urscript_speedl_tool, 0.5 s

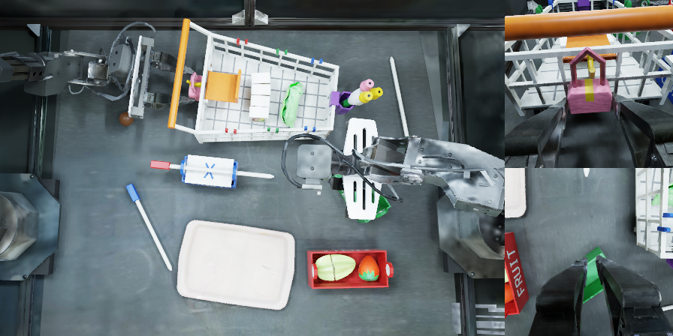R 146 719 87, -30 95 3, 5 -2 100, 7. L -113 793 267, 97 19 -11, -12 1 -99, 43. Camera 862, 1 99 14, 100 -1 0

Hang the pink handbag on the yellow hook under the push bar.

speedl(in_tool([0.055, 0.094, 0.010, -0.02, 0.19, 0.05]), a=5) # right
rq_move(255) # right
speedl(in_tool([-0.009, 0.000, 0.002, 0.00, 0.00, 0.00]), a=5) # left
rq_move(135) # left
